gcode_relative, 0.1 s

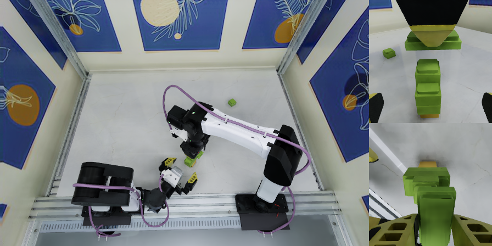R 183 -44 136, -1 -1 -100, 78 -62 0, 30. L 131 -1 98, 79 -61 -11, -61 -79 -1, 92. Camera -112 -6 851, 51 0 -86, -2 -100 -1

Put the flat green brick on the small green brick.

T1 G91 G1 X0.2 Y0.2 Z-0.5 A0.0 B0.0 C0.0 S18.3
T2 G91 G1 X0.0 Y0.0 Z0.0 A0.0 B0.0 C0.0 S93.0
